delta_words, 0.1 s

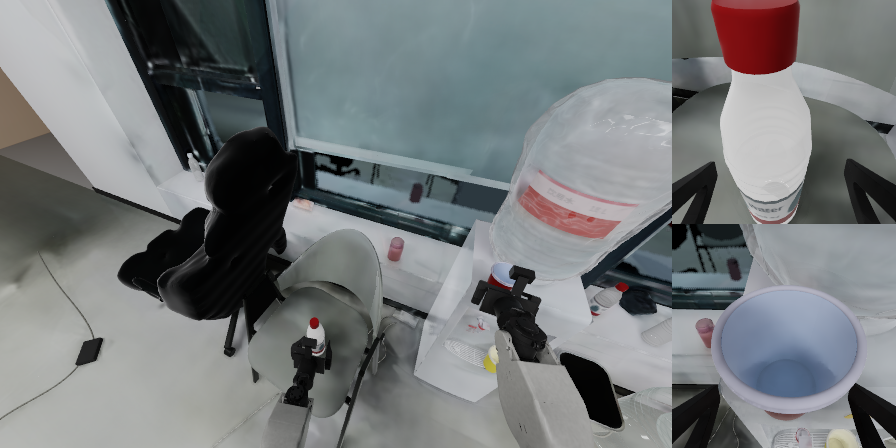R 440 602 381, 37 43 83, 91 -1 -40, 88. L -71 918 371, 19 34 92, 98 -1 -20, 89. Base. Camera 1477, 0 69 73, 100 0 0

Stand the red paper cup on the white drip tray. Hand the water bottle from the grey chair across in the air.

R right 2 down 2 away 5 open 2 L left 2 down 2 away 7 tipaway 0 B500500500
